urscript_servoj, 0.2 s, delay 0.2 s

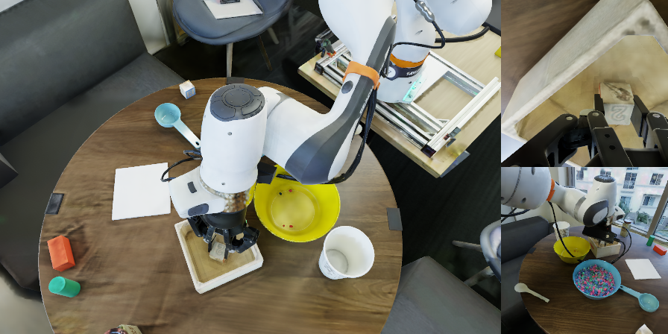R joints -5 37 14 -82 -1 137 -23, 792 96 34, 29 15 -94, -44 90 1, 30. Camera 857 247 677, -32 -34 -89, -74 67 1
servoj([-0.0916, 0.6452, 0.2394, -1.4266, -0.0214, 2.3834, -0.4022])
rq_move(168)

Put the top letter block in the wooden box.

servoj([-0.0916, 0.6447, 0.2388, -1.4266, -0.0214, 2.3823, -0.4022])
rq_move(130)
